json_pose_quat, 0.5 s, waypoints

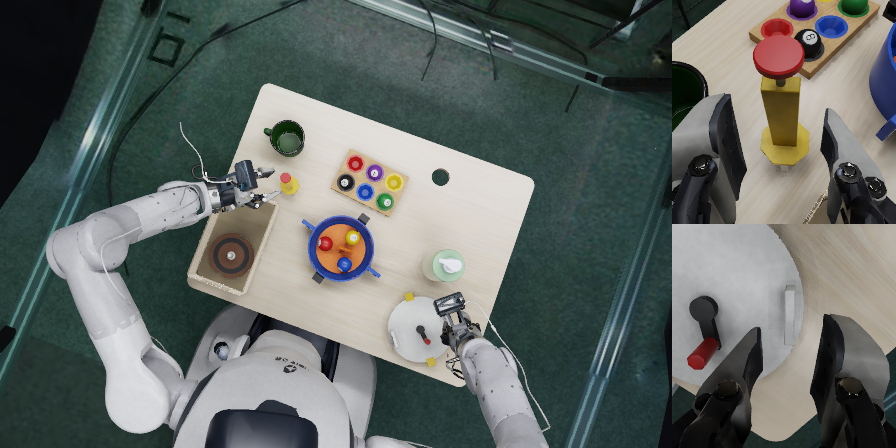R 310 -334 94, 27 22 -94, 62 -78 0, 29. L 485 200 139, 56 -76 -32, -81 -59 0, 46. Camera 334 -13 1535, 8 3 -100, 34 -94 0
{"right": {"position": [0.310, -0.334, 0.094], "rotation": [0.060, -0.929, -0.325, -0.166], "gripper": 0.029}, "left": {"position": [0.485, 0.200, 0.139], "rotation": [0.262, 0.725, -0.368, 0.520], "gripper": 0.046}}

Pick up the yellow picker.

{"right": {"gripper": 0.030}, "left": {"position": [0.499, 0.180, 0.103], "rotation": [0.263, 0.725, -0.369, 0.520], "gripper": 0.047}}
